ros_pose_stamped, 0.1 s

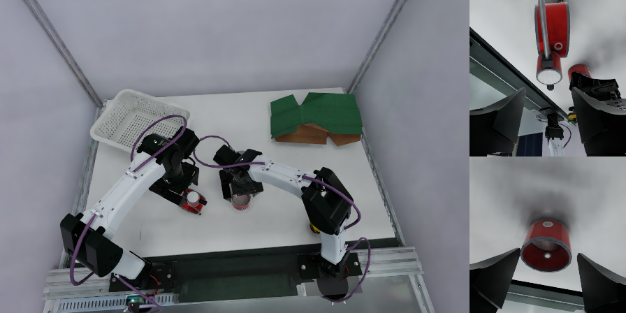R 250 -34 46, 16 4 -99, 15 -99 -1, 85. L 222 141 179, 4 7 -100, 88 -47 1, 70. Camera -85 13 959, 48 -3 -88, -6 -100 0
right_pose: {position: {x: 0.2500, y: -0.0337, z: 0.0465}, orientation: {x: -0.994, y: -0.075, z: -0.083, w: 0.012}}
right_gripper: {position: 0.0846}
left_pose: {position: {x: 0.2224, y: 0.1410, z: 0.1794}, orientation: {x: -0.856, y: -0.516, z: -0.035, w: 0.018}}
left_gripper: {position: 0.0697}

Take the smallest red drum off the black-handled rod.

right_pose: {position: {x: 0.2498, y: -0.0338, z: 0.0498}, orientation: {x: -0.994, y: -0.075, z: -0.082, w: 0.014}}
right_gripper: {position: 0.0848}
left_pose: {position: {x: 0.2225, y: 0.1409, z: 0.1795}, orientation: {x: -0.856, y: -0.515, z: -0.035, w: 0.017}}
left_gripper: {position: 0.0682}
